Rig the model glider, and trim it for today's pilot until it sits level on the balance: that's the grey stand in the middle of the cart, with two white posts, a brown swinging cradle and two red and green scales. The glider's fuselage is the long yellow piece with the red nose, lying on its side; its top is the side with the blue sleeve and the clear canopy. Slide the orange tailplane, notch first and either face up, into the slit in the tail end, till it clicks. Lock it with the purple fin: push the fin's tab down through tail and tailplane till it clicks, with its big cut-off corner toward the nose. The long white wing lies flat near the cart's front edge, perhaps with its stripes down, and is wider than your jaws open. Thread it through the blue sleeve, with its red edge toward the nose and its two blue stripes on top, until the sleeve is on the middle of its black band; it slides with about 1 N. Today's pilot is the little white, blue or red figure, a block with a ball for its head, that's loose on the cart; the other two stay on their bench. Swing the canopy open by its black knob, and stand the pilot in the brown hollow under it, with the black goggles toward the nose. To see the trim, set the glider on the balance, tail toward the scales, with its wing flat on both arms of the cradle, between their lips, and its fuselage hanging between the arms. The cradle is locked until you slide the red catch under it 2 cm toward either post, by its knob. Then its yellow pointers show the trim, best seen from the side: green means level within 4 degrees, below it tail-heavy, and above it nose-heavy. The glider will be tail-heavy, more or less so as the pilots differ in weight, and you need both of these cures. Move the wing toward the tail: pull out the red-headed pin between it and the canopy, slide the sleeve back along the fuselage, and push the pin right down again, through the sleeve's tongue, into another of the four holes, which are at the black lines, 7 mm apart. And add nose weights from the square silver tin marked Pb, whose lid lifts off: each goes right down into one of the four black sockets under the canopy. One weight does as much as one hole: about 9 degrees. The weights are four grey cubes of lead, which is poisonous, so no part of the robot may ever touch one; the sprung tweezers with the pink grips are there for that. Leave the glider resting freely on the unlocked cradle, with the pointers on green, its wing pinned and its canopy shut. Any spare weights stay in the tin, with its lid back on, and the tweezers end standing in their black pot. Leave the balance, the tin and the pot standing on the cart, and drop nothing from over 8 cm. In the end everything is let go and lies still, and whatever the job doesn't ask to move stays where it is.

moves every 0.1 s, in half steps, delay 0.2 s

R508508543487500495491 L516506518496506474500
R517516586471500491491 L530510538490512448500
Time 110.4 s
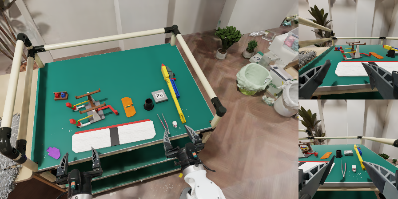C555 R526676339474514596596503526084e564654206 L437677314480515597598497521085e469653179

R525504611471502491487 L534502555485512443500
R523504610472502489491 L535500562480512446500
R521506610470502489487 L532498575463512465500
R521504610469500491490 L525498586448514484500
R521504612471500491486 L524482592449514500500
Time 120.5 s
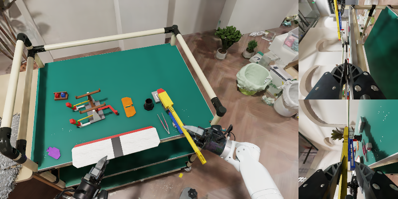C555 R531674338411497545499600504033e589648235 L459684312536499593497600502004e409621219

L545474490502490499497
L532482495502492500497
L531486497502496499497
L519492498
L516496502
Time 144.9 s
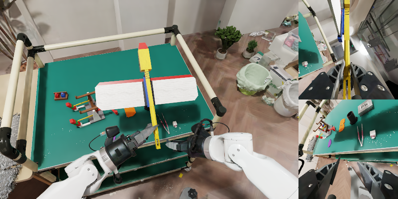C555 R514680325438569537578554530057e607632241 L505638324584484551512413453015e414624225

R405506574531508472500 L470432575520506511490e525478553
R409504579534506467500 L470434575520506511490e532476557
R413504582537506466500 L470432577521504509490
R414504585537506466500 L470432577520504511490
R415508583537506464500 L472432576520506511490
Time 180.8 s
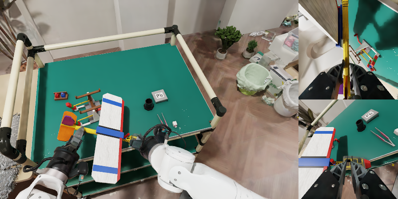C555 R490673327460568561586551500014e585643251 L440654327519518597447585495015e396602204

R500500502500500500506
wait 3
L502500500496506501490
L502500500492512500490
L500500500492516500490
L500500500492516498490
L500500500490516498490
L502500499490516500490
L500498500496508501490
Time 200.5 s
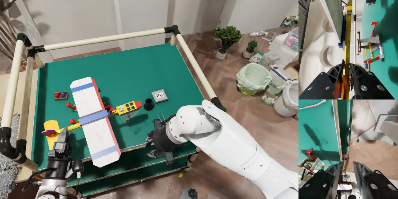C555 R497669312448586499529516406029e590630265 L425658329502487599498599513015e403619207

L480494549497498497490e512512519
L476510558491500496490
L479502546495498497490
L480506542495500497490
L481522545489502495490
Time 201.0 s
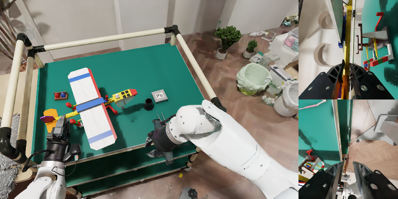C555 R497669312448586499529516406029e590630265 L420657342499491600502600509015e406621214

L477518544490500498490
L488508526
L491508521496500499490
L491512521492500498490
L489510522494500499490
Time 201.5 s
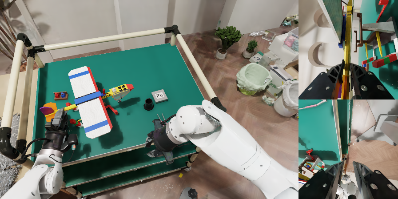C555 R497669312448586499529516406029e590630265 L416662351501499600505600501015e409621220

L492506519
L494508515496500499490
L495508513
L493506513496500499490
L492506515
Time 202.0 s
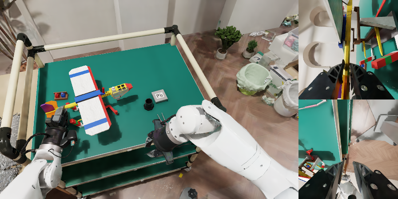C555 R497669312448586499529516406029e590630265 L415664355501501600505600498015e411622223

L495502513498500500490
L498502508
hold
hold
hold
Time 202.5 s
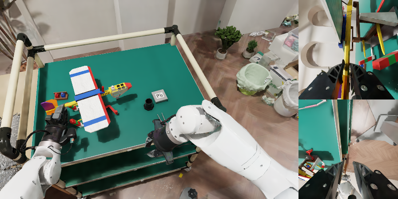C555 R497669312448586499529516406029e590630265 L414665357502503600505600497015e412622225

hold
L503518497499500498490
L506536493
L506538493
L503532495499502498490
L500522498
L499522498
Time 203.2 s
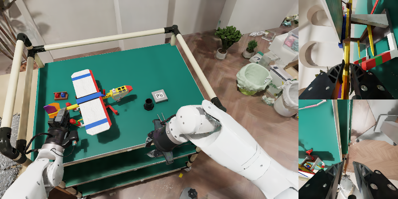C555 R497669312448586499529516406029e590630265 L415670356502504600508600496015e415624226

L500514498
L502506499
R490504518520484494500 L502502499500500502519
R481510537542466489500 L500502498500500502519
R472512541548460487500 L500502498500500500514
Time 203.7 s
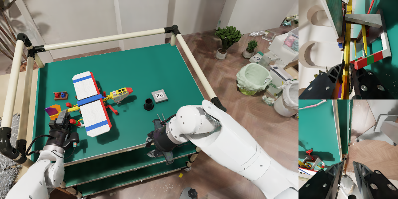C555 R497669313450587501533521408029e590629266 L414673356502504600508600496018e416625227

R472514541548460487500 L500504498
R470512538548460487500 L499502469
R472512539548462487500 L498502440
R470512538548460487500 L495504427
R472514539548460487500 L498502428
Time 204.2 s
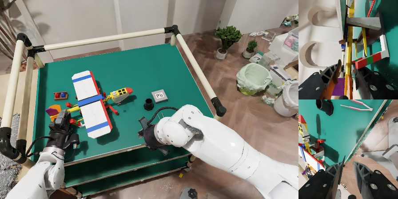C555 R491672325456586525566550444029e587627269 L414672350502503600507600497032e413624222

R472514539546460486500 L499500434497494487495
R475516537546460486500 L497500442496486474495
R474514539548462487500 L500496463495478460492
R477516538546462486500 L501494480493474449494
R476516540546460486500 L502492490494472445494
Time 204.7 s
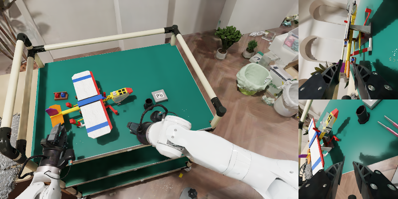C555 R483675336452575546583555497029e586624272 L413671336492506600525597496026e406622210

R478518542549462485500 L499492494494472445500e509520479
R480518541549462485500 L503492495494472445495e512524482
R475518537547460484500 L503492497494470445500
R476518540547462484500e479500510 L504494499494472445494
R476516542548462487500e473502508 L504492499494472445500
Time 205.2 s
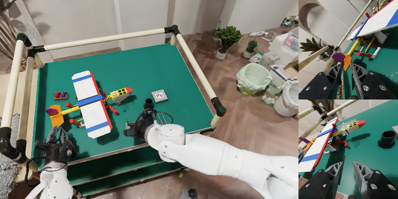C555 R477678346441557557580533549029e584623274 L412670334472521594569572504018e407626205

R478518542546462486500 L502490499494470445493
R478518542547462484500 L504490499496472446495
R487510528527480490500 L504490501496472446500
R500506510507496497500 L500492498494470445500
L502488500494470445491
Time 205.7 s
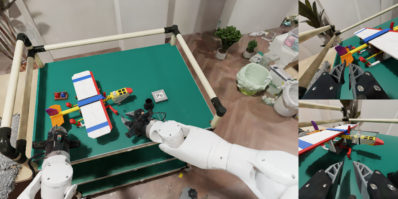C555 R472682356429543556562500578029e578622277 L412668333464543583592531524009e412631206

L502490500494472445491e543536516
L503492503499484469500e531526509
L502500500500494490500
L502506499
L500504498
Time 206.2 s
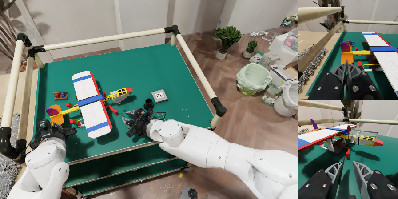C555 R472682356429542556562500579029e575622277 L412666334466557575591500541000e418636209

L500504498
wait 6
R483510512
R465518525
R463520528
R470518530500504498500
R480516526
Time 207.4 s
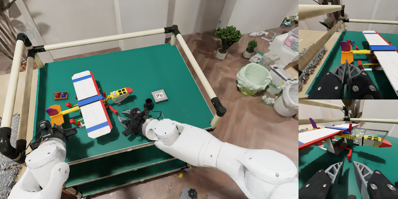C555 R466684359428542555561501579029e569623278 L412667333466558575591500541000e418637209

R481512518
R495506513500500500479
R501502504500500500479
R503500503500502500489
hold
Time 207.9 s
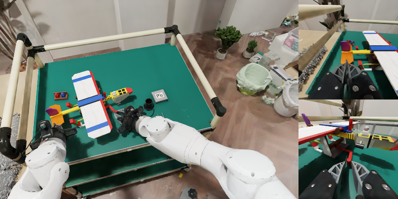C555 R462687363429542556562500578012e560624278 L412667333466558575591500541000e418637209

hold
hold
R506500493500500500504
R508500485
R508500481
R509500479
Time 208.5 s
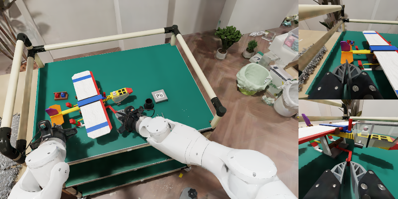C555 R462687361429542557562500578012e562624278 L412667333466558575591500541000e418637209

R511500480
R509500479
R505500489
R503500497
R502500500500500500518
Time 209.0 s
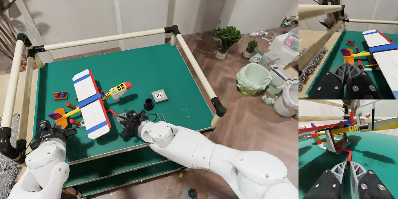C555 R464687357429542557562500578012e567624277 L412667333466558575591500541000e418637209

R500500500500500500518
R500500500500500500512
hold
hold
hold
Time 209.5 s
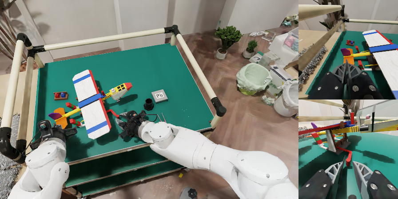C555 R464687357429542557562500578029e569624277 L412667333466558575591500541000e418637209

hold
R529486480
R556472462
R584482475495500495507
R593492489490500489507e582484482
R604496510489504487512e572482480
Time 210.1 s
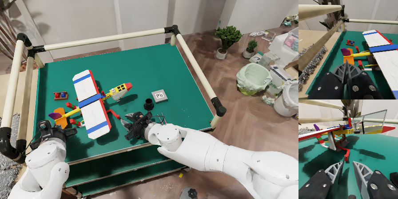C555 R475684352430544556562500578032e580622275 L412667333466558575591500541000e418637209

R605496516490506489509
R605500527492516492514
R602498536495526495510
R588494545500540498514
R580500552504552501509
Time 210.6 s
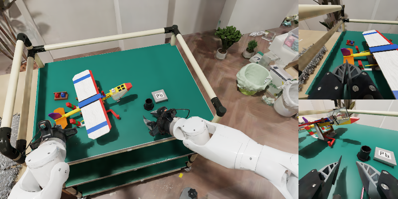C555 R505682360444554563574499567054e594619271 L412667333466558575591500541000e418637209

R566500550505554505513e490536483
R558500549505556505509e474542488
R531502526503532505505
R503504505499506504500
R502504500
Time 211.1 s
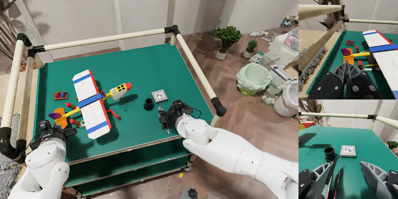C555 R519681371471550582594500534069e594622268 L412667333466558575591500541000e418637209

hold
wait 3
R494514515
R489522528
R487516528502502499500
R490510524
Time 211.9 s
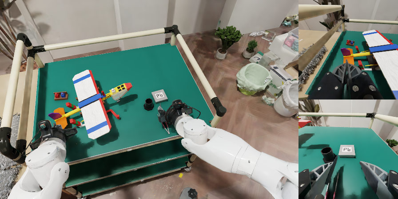C555 R518685374471551581594501533069e592624269 L412667333466558575591500541000e418637209

R491510521
R493508519
R494506517
R493504511
R493502511
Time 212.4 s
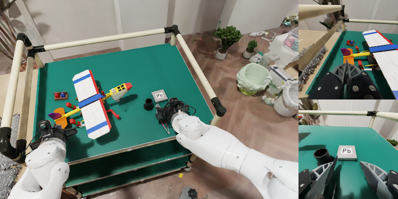C555 R517688378472550582595500532069e585625271 L412667333466558575591500541000e418637209

R493504513
R492504515
R493502511
R497498505500500500460
R495496503500500500460
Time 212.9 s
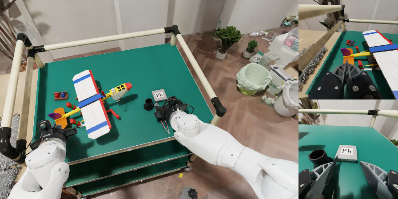C555 R516689381472550582595500532069e582626272 L412667333466558575591500541000e418637209

R498496501500500500460
R496496501500500500464
R496498501500500500476
R496498501502500500494
hold
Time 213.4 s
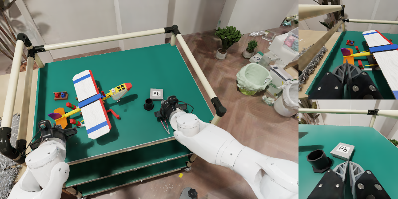C555 R515689381472550582595500532000e582626273 L412667333466558575591500541000e418637209

hold
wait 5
R500500498500500500540
R500500498500500500540
R500500500500500500540
R500500500500500500539
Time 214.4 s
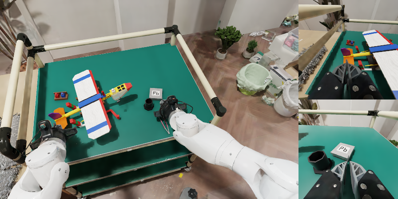C555 R515689381472550582595500532037e581626273 L412667333466558575591500541000e418637209

R502500500500500500526
R500500500500500500510
hold
hold
hold
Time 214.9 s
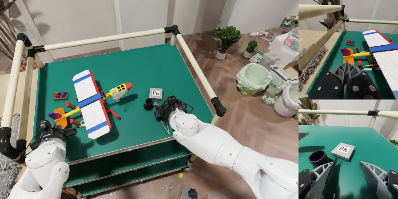C555 R515689381473550582595500532069e584625272 L412667333466558575591500541000e418637209

R509480479
R516460459
R516450450
R510450449
R503470468
R498490489
hold
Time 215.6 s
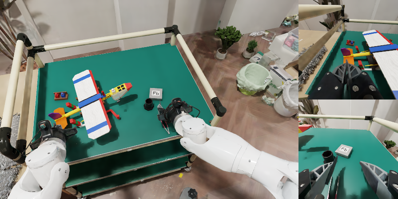C555 R519679371473549583595499532069e593623269 L412667333466558575591500541000e418637209

hold
hold
R485494513487516501506
R470488524475532502506
R447470533476536505508
R454472539477540503506
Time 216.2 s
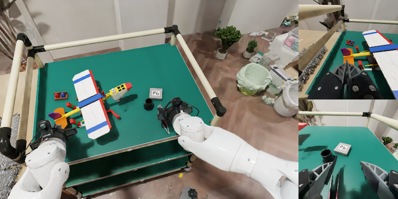C555 R516679372482558579598502520074e587623271 L412667333466558575591500541000e418637209

R463496545481530502507
R474512551487522503500
R497534549492514500500
R498538545
R507538539
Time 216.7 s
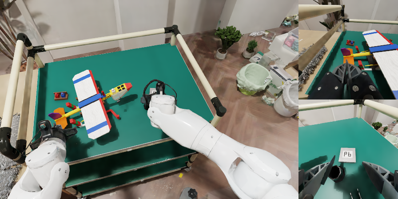C555 R507681383499570572600506496083e563622279 L412667333466558575591500541000e418637209

R505532532
R504522526
R503516521
R503506513
R503500505
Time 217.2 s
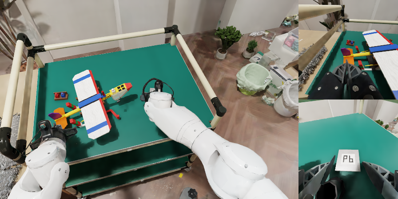C555 R508689390499570571600505496083e550619280 L412667333466558575591500541000e418637209

R500496502502500500460
R500496502502498500460
R500498502500498500460
R501500502500500498460
R502500500500500498460
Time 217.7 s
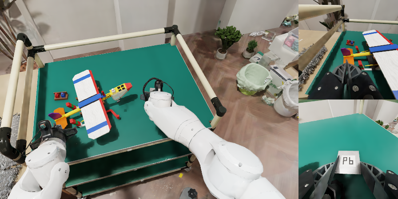C555 R508689391499570572600505496061e548618280 L412667333466558575591500541000e418637209

R500500500500500500460
hold
hold
hold
hold
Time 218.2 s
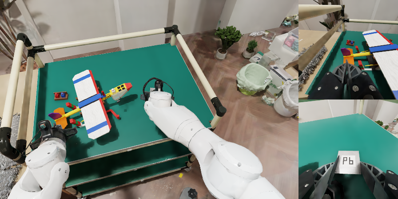C555 R508689391498570572600505498061e551618280 L412667333466558574591500541000e418637209

R509500506500488500490
R520500511500474500490
R532500514500470498490
R528500511500470498490
R520498501500470498490
R522500493500470498490
R514500483500468500490
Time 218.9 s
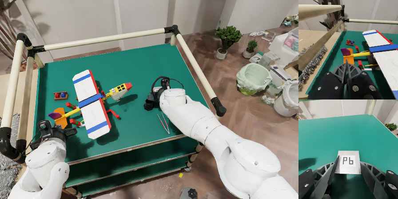C555 R513689393481570569597505522061e561617281 L412667333466558574591500541000e418637209

R508500475500468500490
R504500472500468498490
R503500470500468498490
R502500482500482500490
R503500495
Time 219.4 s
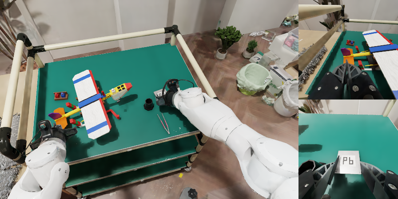C555 R515689387461570560586505550061e573615281 L412667333466558574591500541000e418637209

R499486498
R498470500
R514464485
R526462467
R539484449
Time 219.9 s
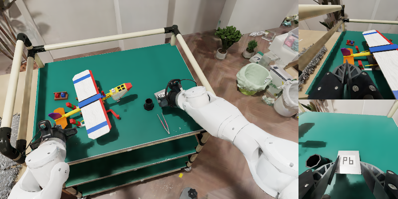C555 R517685385460570560586505551061e580615280 L412667333466558574591500541000e418637209

R535502440e571514459
R528508449e554514463
R523524462
R520540468
R514534477
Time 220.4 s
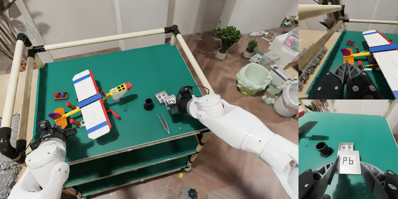C555 R526684374460569560586505551061e595615273 L412667333466558574591500541000e418637209

R505526489
R496522499
R496520499500498500519
R497510497500498500519
R498500500502500500516
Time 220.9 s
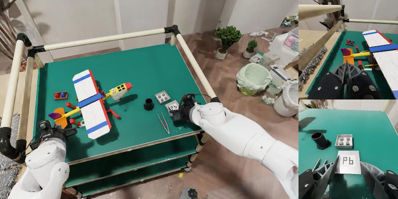C555 R528692371460570559586505552063e596617271 L412667333466558574591500541000e418637209

hold
hold
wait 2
R504482493503502497500
R507462487503504495500
R505450487505504497500
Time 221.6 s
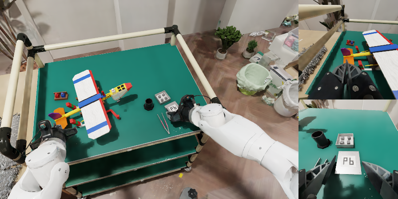C555 R528691371461569561586503551079e597617271 L412667333466558574591500541000e418637209

R505450489507504497500
R502472492
R499490498
hold
hold
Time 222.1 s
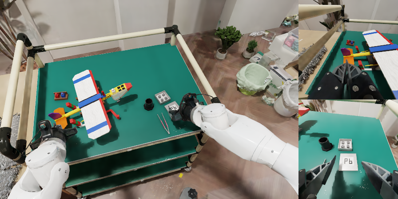C555 R529683368464568564587500549079e602614269 L412667333466558574591500541000e418637209

hold
R497494493508482481494
R495490485517460461494
R490484481521452456489
R492484484520454458492
R490486483518454457489
R490486483519454455493
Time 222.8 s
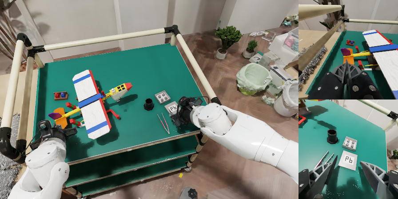C555 R528681365465570562563468571067e603609270 L412667333466558574591500541000e418637209

R490484483521452456493
R492486484520452458495
R492490484520452458493
R492490484520452458495
R490492481518452457494
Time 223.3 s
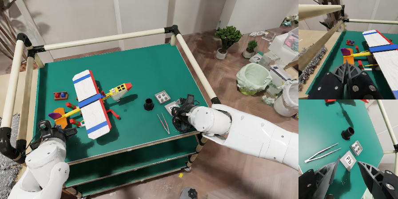C555 R526678360468573561508438578054e603601273 L412667333466558574591500541000e418637209

R490494483518452457500e494480509
R486498482518450457494e492482508
R484500480516450459495
R486502480516450459493
R488502483518450459495
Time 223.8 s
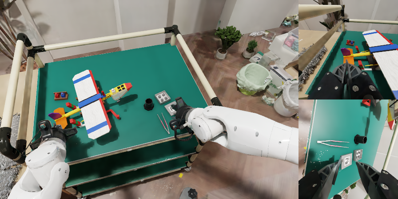C555 R524678356471575559450435557045e602594276 L412667333466558574591500541000e418637209

R488506481516450459494
R488508481516448459500
R490510481516448457500
R492512480514450456500
R488510481514450458500
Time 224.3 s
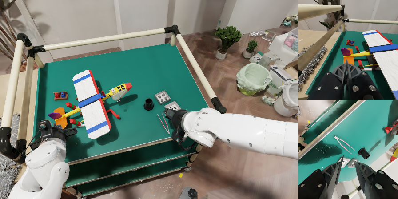C555 R522680351473577558411458514037e598588280 L412667333466558574591500541000e418637209

R490510483516448459500e481488512
R490512481516448457500e479490510
R490514479514450458500
R491506488507470477500
R499500498503492495500
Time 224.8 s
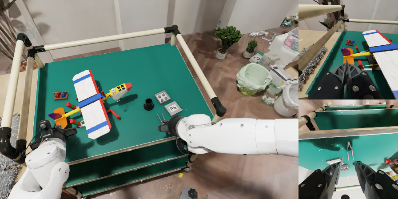C555 R519683346476579557406497466037e593584282 L412667333466558574591500541000e418637209

hold
hold
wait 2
R495512511
R490524518
R490530516500502498500
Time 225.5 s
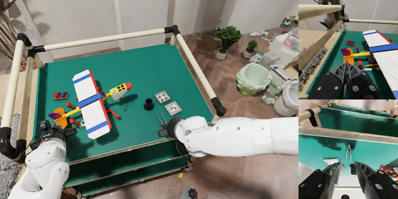C555 R519684347476579557407499463037e590584284 L412667333466558574591500541000e418637209

R493520511
R494516509
R494514509
R492514506
R494514507
